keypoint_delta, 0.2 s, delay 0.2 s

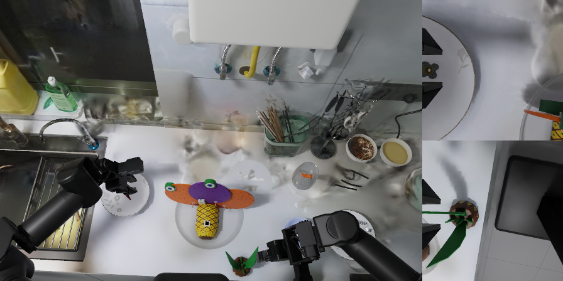R 188 1128 170, -42 90 -6, -89 -43 -15, 24. L -255 1202 423, 37 93 6, 14 1 -99, 34. Camera 1252, 2 89 45, 100 -2 0

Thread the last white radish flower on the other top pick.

R500500500496498499504502501 L500517498500499495498500504
